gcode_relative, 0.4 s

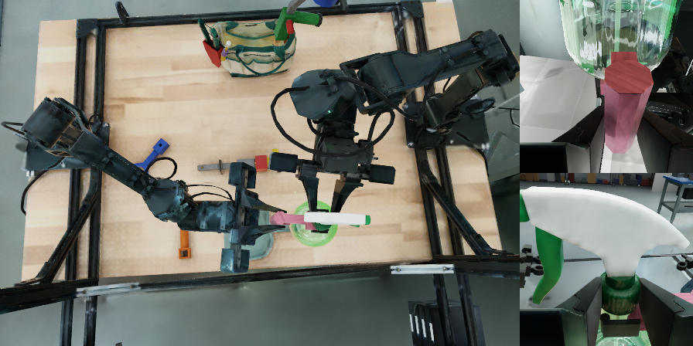R -263 -89 398, -95 18 -27, 17 98 7, 25. L -260 -20 360, -13 -89 43, 99 -14 2, 20. Camera -319 11 986, 22 -1 -98, -6 -100 -1

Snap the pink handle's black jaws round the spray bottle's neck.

T1 G91 G1 X-0.6 Y-0.7 Z0.2 A0.0 B0.0 C0.0 S0.0
T2 G91 G1 X-0.3 Y-4.6 Z-0.1 A0.0 B0.0 C0.0 S0.0
